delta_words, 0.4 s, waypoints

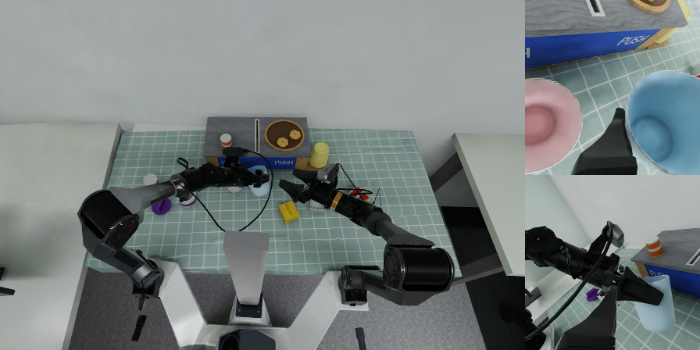R 95 693 415, -83 12 54, 53 46 71, 80. L -7 774 465, 62 68 39, 78 -50 -38, 72. Camera 914, 1 85 52, 100 -2 0

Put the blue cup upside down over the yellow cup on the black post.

R left 14 down 10 near 2 tipnear 1 ccw 4 tipright 1 open 1 L left 4 up 32 near 8 tipnear 9 tipright 8 close 41
